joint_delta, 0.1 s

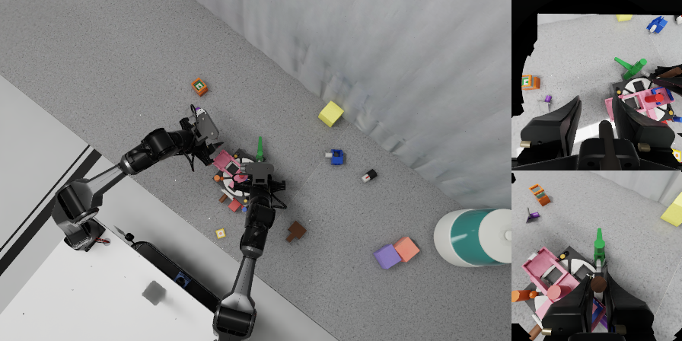R joints 24 112 -96 16 41 -18, 472 -43 97, 53 41 -74, 61 -79 0, 13. L joints -19 107 -107 -2 61 -1, 453 115 160, 54 -21 -82, -36 -93 0, 45. Camera 274 -165 1503, 13 9 -99, 61 -79 1

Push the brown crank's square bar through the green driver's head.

R501504495497501505487 L500500500500500500499
